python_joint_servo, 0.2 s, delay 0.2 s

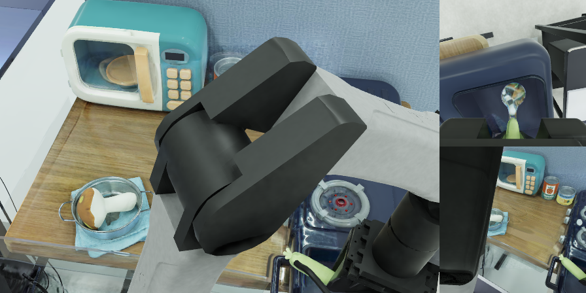R joints -58 109 75 -62 -5 44, 188 -216 51, 1 15 -99, -98 20 2, 17. Camera -179 -133 658, 68 12 -73, 17 -99 0
arm.servo_j([-1.011, 1.906, 1.304, -1.086, -0.085, 0.762])
arm.gripper.move(0.017)

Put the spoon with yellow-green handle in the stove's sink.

arm.servo_j([-1.014, 1.901, 1.297, -1.074, -0.090, 0.763])
arm.gripper.move(0.000)
